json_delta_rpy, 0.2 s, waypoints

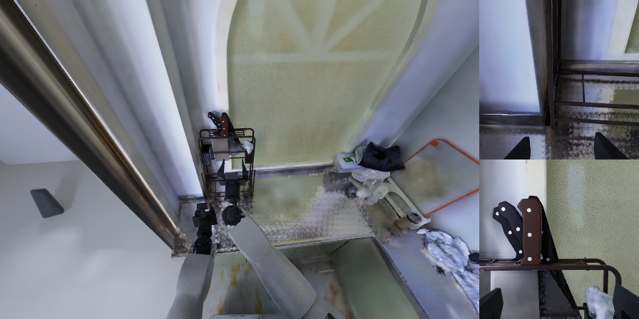R 625 86 434, 94 0 34, 0 -100 0, 72. L 563 224 186, 96 13 -26, 13 -99 -1, 41. Base. Camera 158 60 938, 69 0 -72, 0 -100 0

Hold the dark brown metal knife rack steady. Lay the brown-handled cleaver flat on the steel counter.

{"right": {"position": {"x": -0.1, "y": 0.2, "z": 0.0}, "rotation": {"roll": 0.0, "pitch": 0.1, "yaw": 0.1}, "grip": 0.79}, "left": {"position": {"x": 0.1, "y": 0.0, "z": 0.1}, "rotation": {"roll": 0.0, "pitch": -0.1, "yaw": 0.0}}, "base": {"forward": 9.8, "left": -2.8, "turn_left": 0.5}}
